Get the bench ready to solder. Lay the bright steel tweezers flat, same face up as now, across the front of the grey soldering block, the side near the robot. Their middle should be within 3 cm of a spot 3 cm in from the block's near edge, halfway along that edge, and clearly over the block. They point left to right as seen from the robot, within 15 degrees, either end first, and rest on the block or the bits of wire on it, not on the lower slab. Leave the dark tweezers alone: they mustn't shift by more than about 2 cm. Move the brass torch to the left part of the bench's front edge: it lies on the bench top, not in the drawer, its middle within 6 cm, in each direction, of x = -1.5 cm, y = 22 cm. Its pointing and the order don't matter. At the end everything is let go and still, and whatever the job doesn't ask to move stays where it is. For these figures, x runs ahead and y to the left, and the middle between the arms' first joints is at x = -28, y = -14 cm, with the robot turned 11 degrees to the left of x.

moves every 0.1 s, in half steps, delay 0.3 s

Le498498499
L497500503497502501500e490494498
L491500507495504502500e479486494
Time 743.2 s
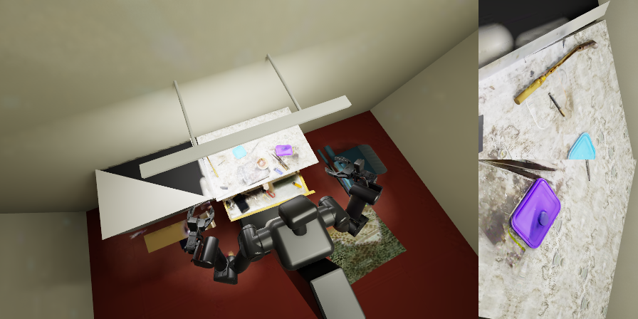C573 R648754326446559560574499568103e668763227 L441755256504558581600500495104e486765165

L485500511495506502500e469476492
L481502514492508503500e461468491
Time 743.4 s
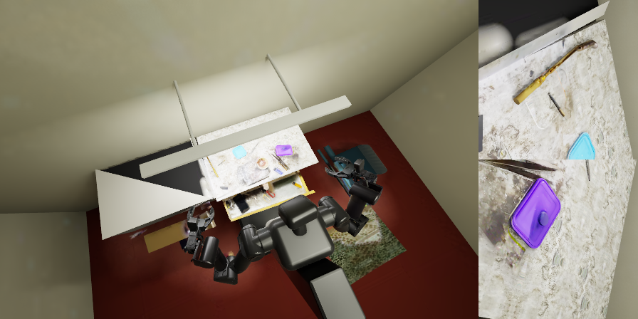C573 R648754326446559560574499568103e668763227 L441755256504558581600500495104e486765165

L478502517490510504500e452460492
L480500524488512504500e442450494
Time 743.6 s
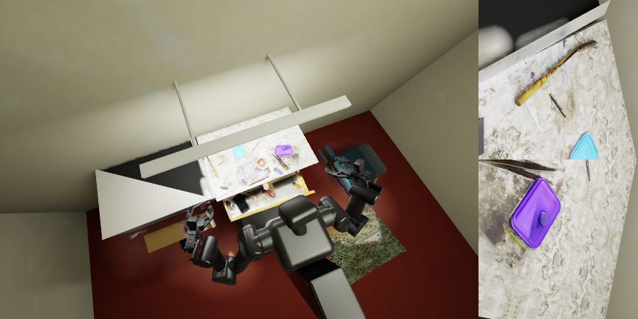C573 R648754326446559560574499568103e668763227 L440755257505560580600501494104e483763165

L478500528486514503500e434442497
L476500533485516505500e430434502
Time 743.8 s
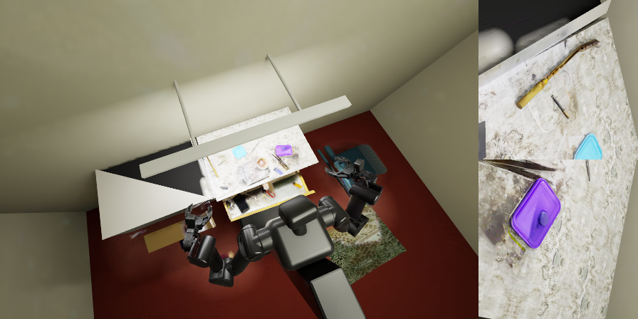C573 R648754326446559560574499568103e668763227 L438755258505561579600502492104e481761164

L476500540483516504500e428426508
L479500548483516504500e424418517
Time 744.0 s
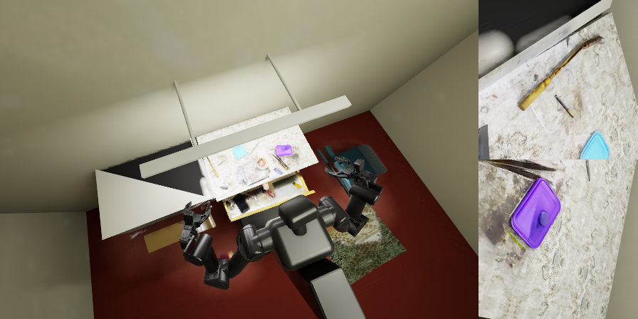C573 R648754326446559560574499568103e668763227 L436755261508565576599503487104e473755163

L482500555483516506500e424412528
L486504561481516505500e426406539
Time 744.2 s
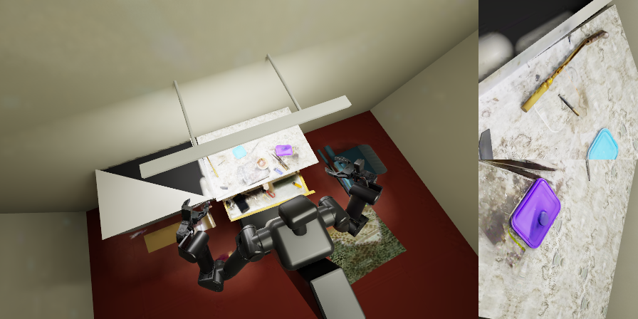C573 R648754326446559560574499568103e668763227 L433754265512568572598503481104e467748164

L492506568479516504500e429402554
L498508575479516504500e435400567
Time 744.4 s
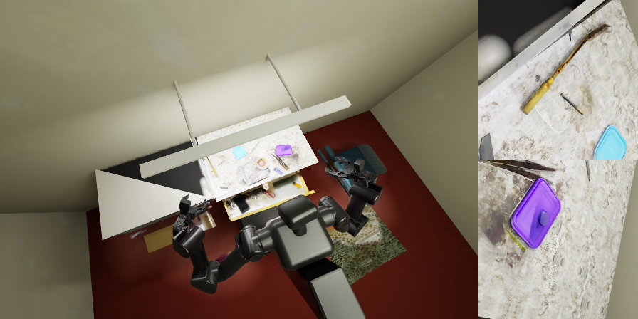C573 R648754326446559560574499568103e668763227 L431754269514571569597503477104e461742165

L506510582481516505500e443400578
L514514589481516503500e452404593
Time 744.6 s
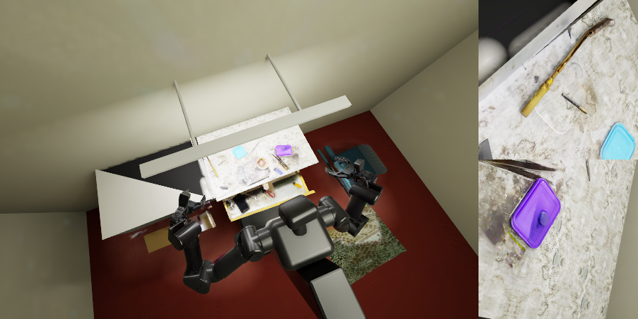C573 R648754326446559560574499568103e668763227 L430754277516576562596503471104e452731170

L522520595480514503500e461408607
L534526599481512505500e472414618
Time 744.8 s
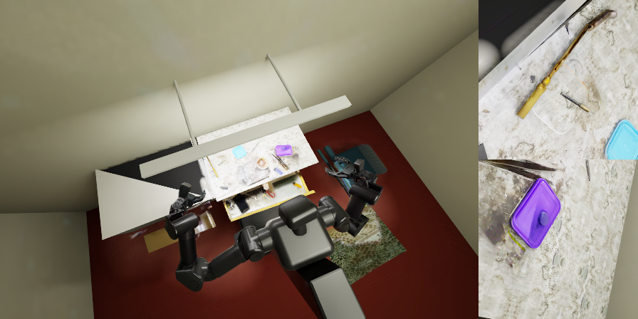C573 R648754326446559560574499568103e668763227 L430754285519580557594502466104e446721177

L547534605481512505500e486424628
L553534605483512504500e499432633
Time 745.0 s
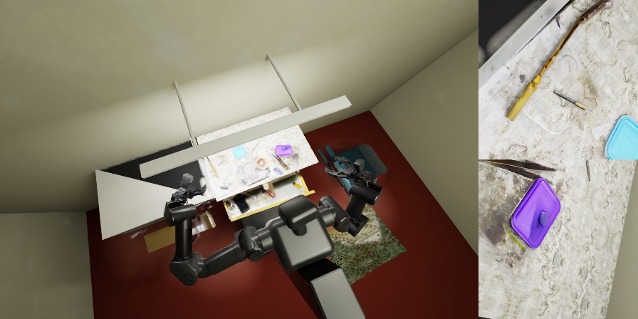C573 R648754326446559560574499568103e668763227 L431755294520584551592501461104e441712186

L563536611487512506500e512442638
L574548607485510505500e525454641
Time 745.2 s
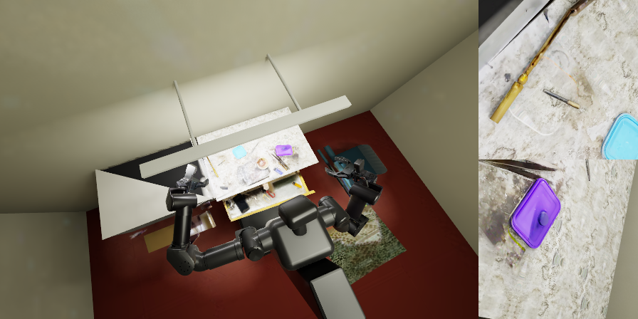C573 R648754326446559560574499568103e668763227 L435758304521587545591500458104e439703198

L586554603487508506500e538466642
L596558601489508506500e548476638
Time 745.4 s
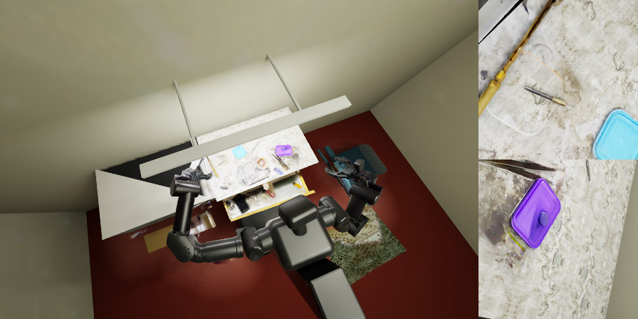C573 R648754326446559560574499568103e668763227 L440760315522589540589499455104e439697211

L607562594490508504500e561488634
L613564590491506505500e570498627
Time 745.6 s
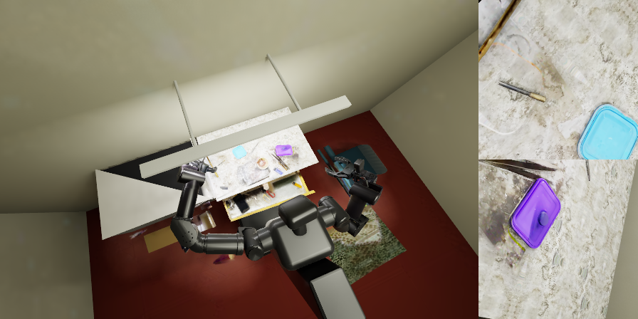C573 R648754326446559560574499568103e668763227 L448765326521591536588498452104e442692225

L617564583493506506500e576506617
L623564575494506504500e583514606
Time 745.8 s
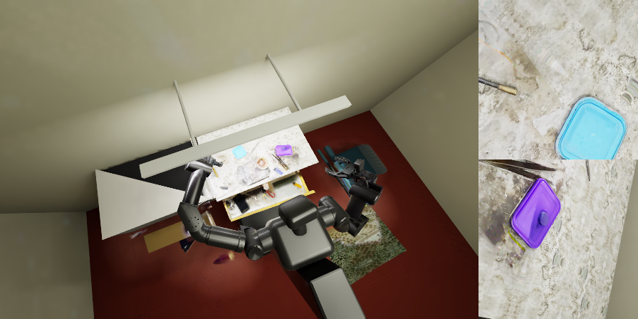C573 R648754326446559560574499568103e668763227 L457770336521592533587498451104e447690238

L627564566497506503500e585520594
L629562556497506503500e586524582
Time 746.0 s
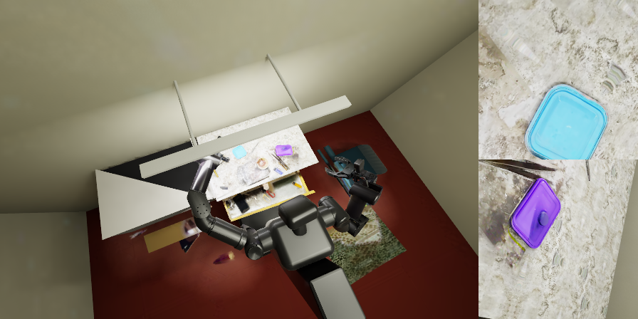C573 R648754326446559560574499568103e668763227 L466774344520593531587498450104e452690247

L626558546497506503500e586526571
L623552538e584526559
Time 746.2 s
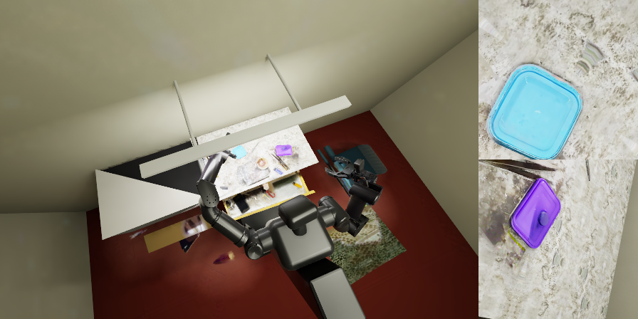C573 R648754326446559560574499568103e668763227 L481781353519594529586499449104e462691260

L615548531e578526548
L605542523502504501500e571526539
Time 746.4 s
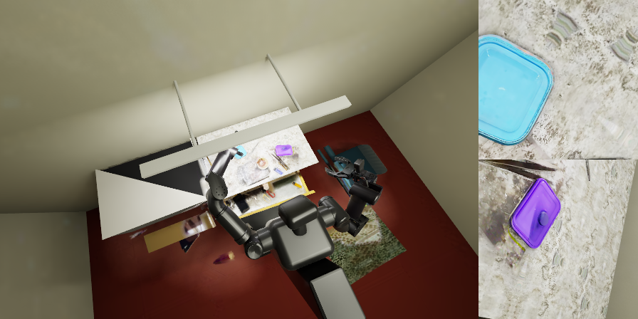C573 R648754326446559560574499568103e668763227 L490785358519594529585499448104e468693266

L595538516e562522529
L578532510e555520524
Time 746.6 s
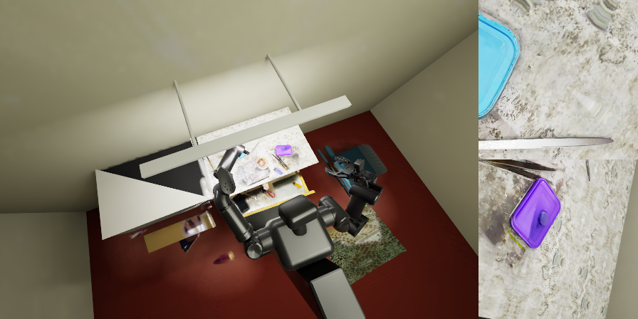C573 R648754326446559560574499568103e668763227 L505791363519594528585499447104e478696273

L564524508e546518519
L548518504e534514511
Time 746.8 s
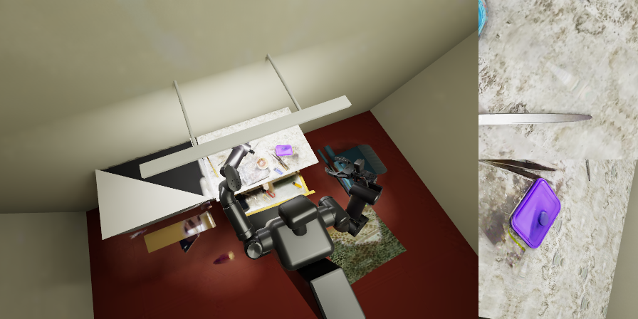C573 R648754326446559560574499568103e668763227 L515795365519594529584500446104e485698277

L529512503e519510507
L512506503e507504503
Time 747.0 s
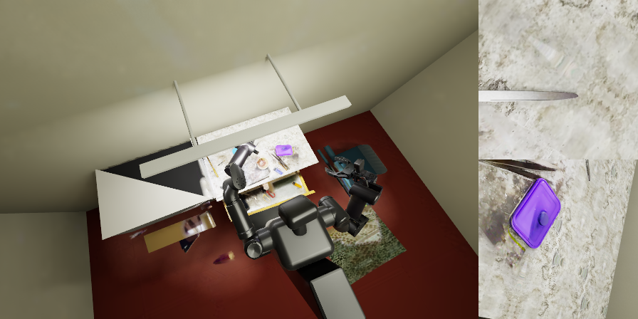C573 R648754326446559560574499568103e668763227 L521797366519594529584500446104e489699278

hold
hold
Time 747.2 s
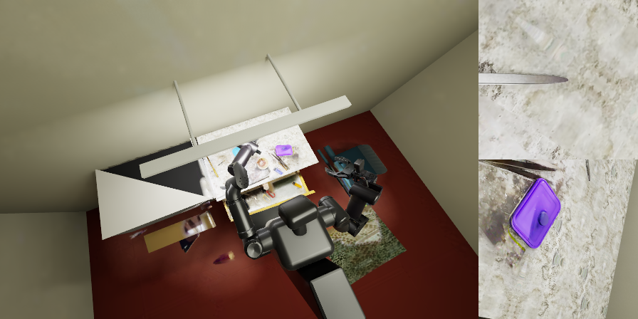C573 R648754326446559560574499568103e668763227 L527798367519594529584500445104e493701280

hold
hold
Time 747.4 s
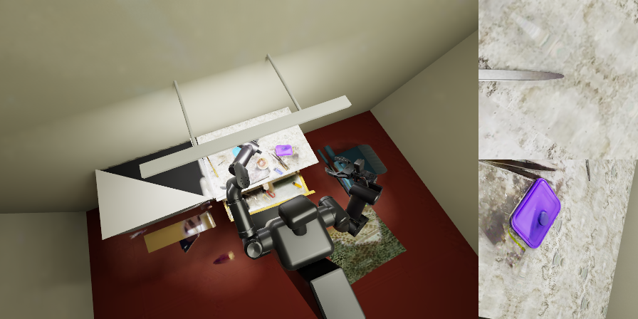C573 R648754326446559560574499568103e668763227 L527799367519594529584500445104e493701280

L500502500500502500460
L499504502500500500460
L499504504500500500460
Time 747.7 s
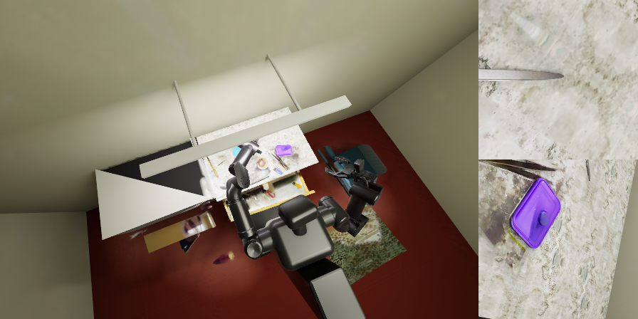C573 R648754326446559560574499568103e668763227 L527799367519594529584500445104e494701280

L500504504500500500460
L500502504500500500465e497516501
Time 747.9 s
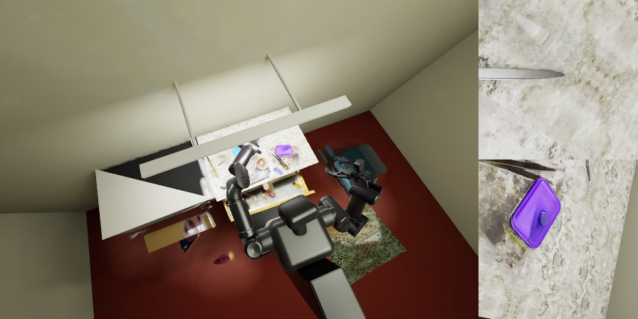C573 R648754326446559560574499568103e668763227 L527799367519594528584500445092e494701280

L500502504500500500475e494518500
L504504501499498497486
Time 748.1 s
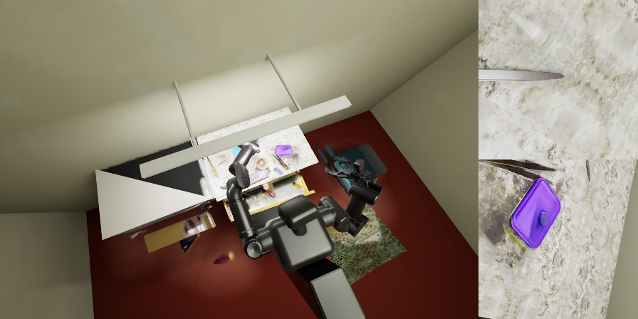C573 R648754326446559560574499568103e668763227 L527799367519594528584500445062e494702280

L502506501501498498495
L501504503
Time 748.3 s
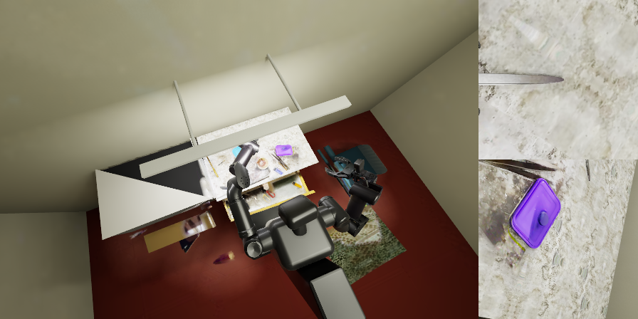C573 R648754326446559560574499568103e668763227 L527799368518594529583501445041e494703281

L501504503
L500502504
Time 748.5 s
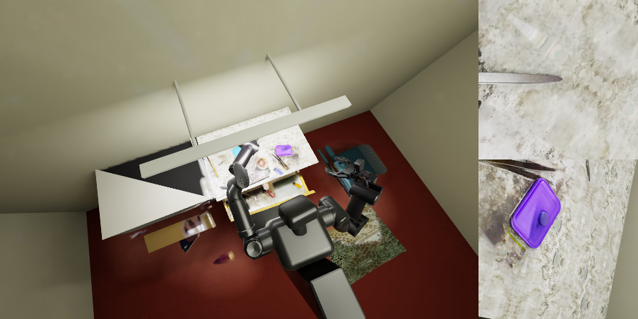C573 R648754326446559560574499568103e668763227 L527800368518594529584500446033e494704281

L500502504
L501504503e500516500
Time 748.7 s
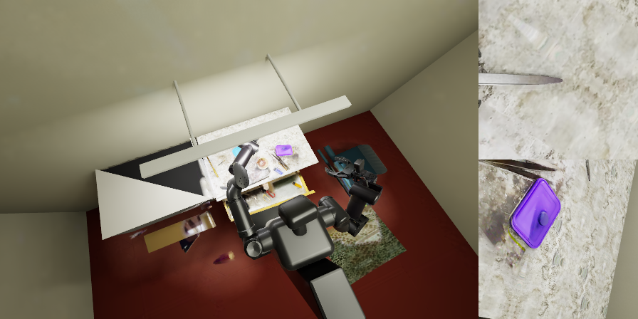C573 R648754326446559560574499568103e668763227 L527800368519594529584500446032e494705281

L500506500e498518499
L505506498
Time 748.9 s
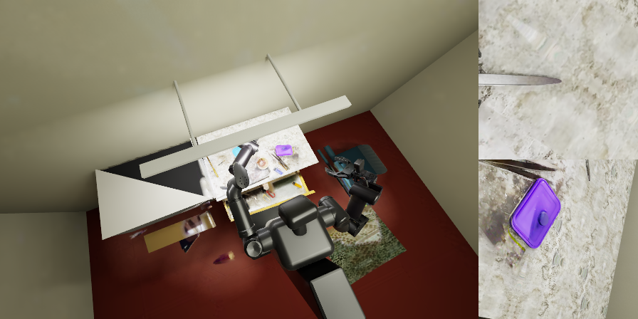C573 R648754326446559560574499568103e668763227 L527801369519594529584500446032e494705281

L501506498
L500504500
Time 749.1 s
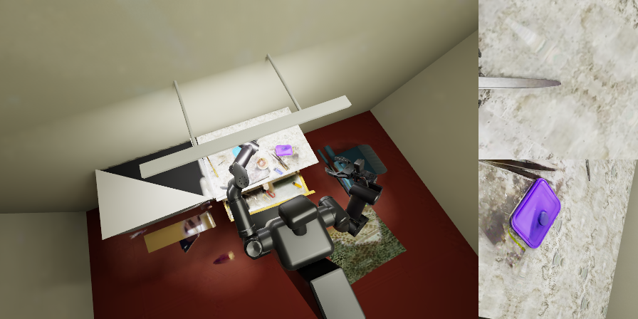C573 R648754326446559560574499568103e668763227 L527801369518594529584501446032e494706281

L499504502
L499504502
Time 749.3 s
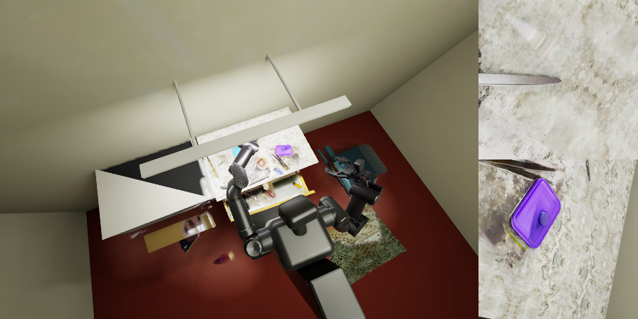C573 R648754326446559560574499568103e668763227 L527802369519594529584500446032e494707281

L502504501
L500504500e498516499
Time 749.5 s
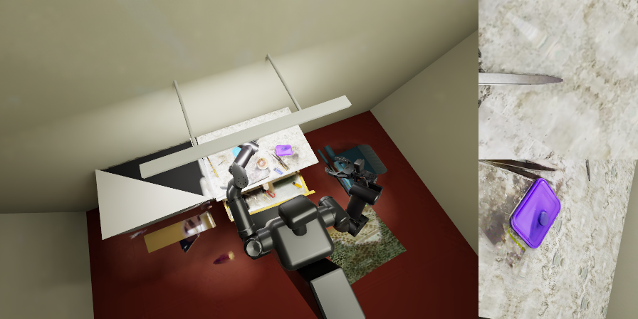C573 R648754326446559560574499568103e668763227 L527802369519594529584500446032e494708281

L499504502e498518499
L504506500
